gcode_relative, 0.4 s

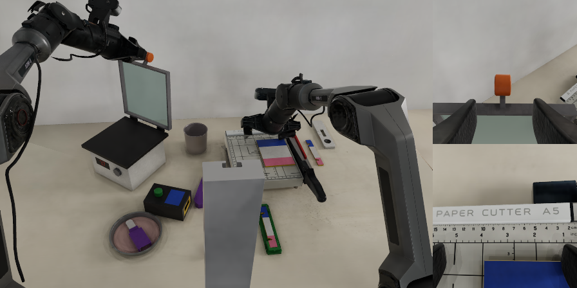R 541 -184 21, 49 13 -86, 1 -99 -14, 96. L 555 151 280, 68 -50 -54, -59 -81 0, 45. Camera -227 20 603, 78 -7 -62, -9 -100 0

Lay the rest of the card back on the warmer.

T1 G91 G1 X-30.9 Y17.0 Z0.2 A0.0 B0.2 C-0.4 S96.4
T2 G91 G1 X0.0 Y0.0 Z0.0 A0.0 B0.0 C0.0 S45.4
